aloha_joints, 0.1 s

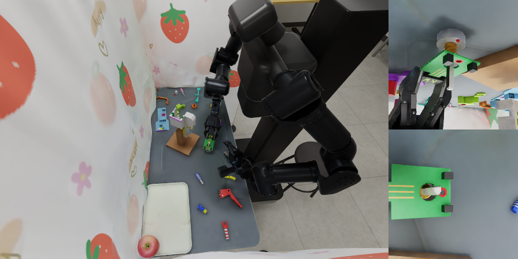R joints -4 -32 65 -128 -18 68 -2, 171 20 46, 16 47 -87, 94 -34 -1, 38. L joints 51 26 3 -115 67 49 -26, 103 111 70, 32 -85 -42, 11 -40 91, 64. Camera 323 575 956, -5 -56 -83, -100 10 0
[0.897, 0.450, 0.058, -2.002, 1.170, 0.860, -0.452, 0.60, -0.076, -0.567, 1.140, -2.227, -0.308, 1.188, -0.037, 0.35]

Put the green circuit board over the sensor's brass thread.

[0.897, 0.450, 0.058, -2.002, 1.170, 0.860, -0.452, 0.60, -0.076, -0.566, 1.148, -2.206, -0.302, 1.170, -0.034, 0.00]
